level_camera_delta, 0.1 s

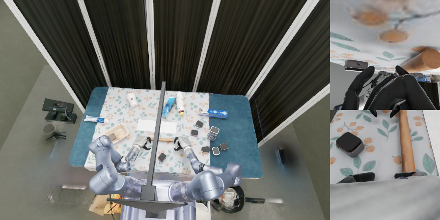R 87 1300 481, -76 64 -1, 3 5 100, 34, tips -13 93 121, -25 122 140, -30 80 93, -38 85 71, -52 85 59. L -93 1302 482, 82 57 -6, 4 6 100, 35, tips 21 91 118, 42 123 136, 34 78 80, 43 82 63, 56 84 49. Camera 1329, 1 86 52, 100 -1 0

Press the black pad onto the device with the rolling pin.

R495481517500502500508r500500500 L496483512500500500507
